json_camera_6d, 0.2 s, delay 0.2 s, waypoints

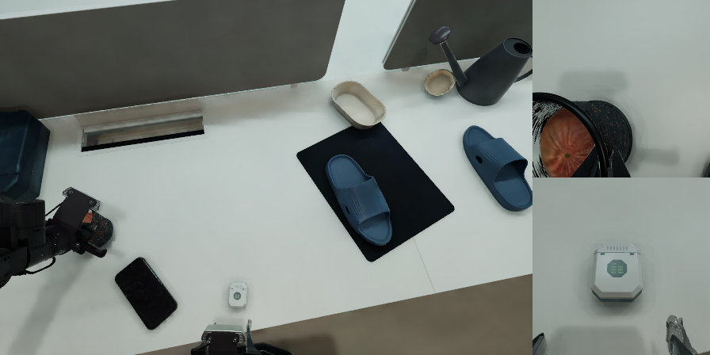R -76 326 630, 3 -49 87, 100 3 -2, 65. L -406 115 666, 4 -8 100, 89 46 0, 7. Camera 761, 0 -42 -91
{"right": {"position": [-0.076, 0.326, 0.630], "rotation": [0.020, -0.869, -0.495, 0.999, 0.034, -0.019], "gripper": 0.065}, "left": {"position": [-0.406, 0.115, 0.666], "rotation": [0.456, -0.886, -0.088, 0.889, 0.457, -0.001], "gripper": 0.007}}

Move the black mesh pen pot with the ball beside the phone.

{"right": {"position": [-0.075, 0.327, 0.630], "rotation": [0.018, -0.868, -0.495, 0.999, 0.033, -0.022], "gripper": 0.065}, "left": {"position": [-0.436, 0.159, 0.644], "rotation": [0.459, -0.880, -0.123, 0.888, 0.459, 0.026], "gripper": 0.000}}
